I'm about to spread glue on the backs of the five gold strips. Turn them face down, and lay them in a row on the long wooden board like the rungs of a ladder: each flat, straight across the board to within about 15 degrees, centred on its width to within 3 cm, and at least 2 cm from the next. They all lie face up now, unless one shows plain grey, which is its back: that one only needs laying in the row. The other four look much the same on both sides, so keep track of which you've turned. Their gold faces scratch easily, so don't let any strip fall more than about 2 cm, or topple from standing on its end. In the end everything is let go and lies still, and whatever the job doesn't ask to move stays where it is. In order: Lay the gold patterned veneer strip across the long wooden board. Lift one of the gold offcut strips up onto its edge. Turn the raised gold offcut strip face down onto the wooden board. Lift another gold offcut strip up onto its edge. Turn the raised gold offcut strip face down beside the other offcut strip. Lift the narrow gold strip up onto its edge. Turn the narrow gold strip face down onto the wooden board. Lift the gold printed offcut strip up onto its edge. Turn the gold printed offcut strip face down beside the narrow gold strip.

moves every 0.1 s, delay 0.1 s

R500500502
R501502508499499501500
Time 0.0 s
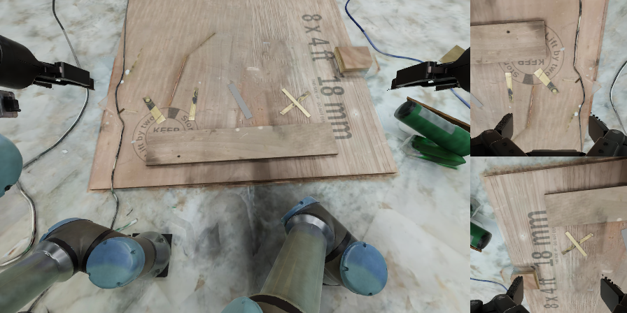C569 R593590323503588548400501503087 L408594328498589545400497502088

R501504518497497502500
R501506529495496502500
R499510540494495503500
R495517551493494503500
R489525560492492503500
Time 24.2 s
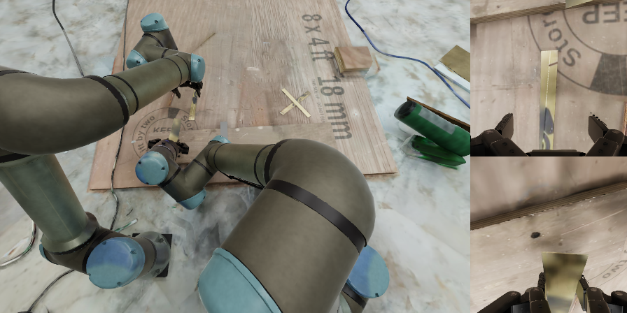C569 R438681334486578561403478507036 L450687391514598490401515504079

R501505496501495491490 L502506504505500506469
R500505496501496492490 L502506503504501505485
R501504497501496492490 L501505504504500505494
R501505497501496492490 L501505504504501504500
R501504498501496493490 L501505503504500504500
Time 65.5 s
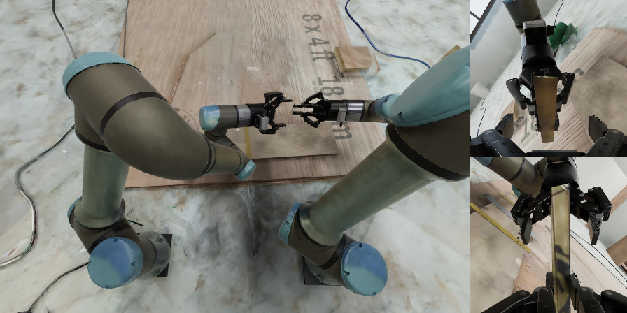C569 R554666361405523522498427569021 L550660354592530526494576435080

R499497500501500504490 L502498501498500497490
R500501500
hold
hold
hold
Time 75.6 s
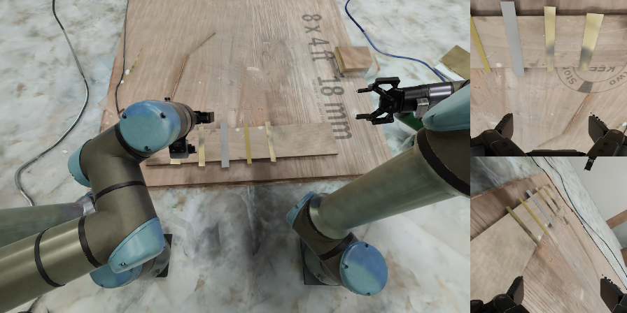C569 R598646351412544519473422556087 L466632332497582557400499496087

hold
hold
hold
hold
hold
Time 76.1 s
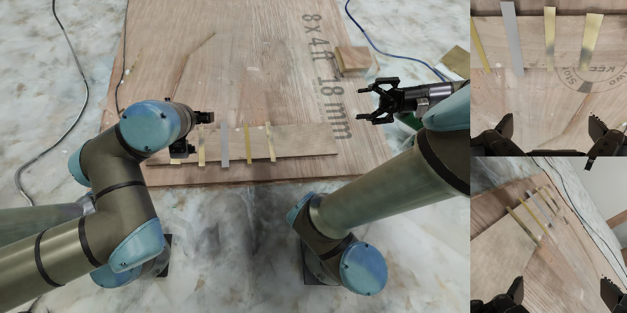C569 R598646351412544519473422556087 L466633332497582557400499496087

done
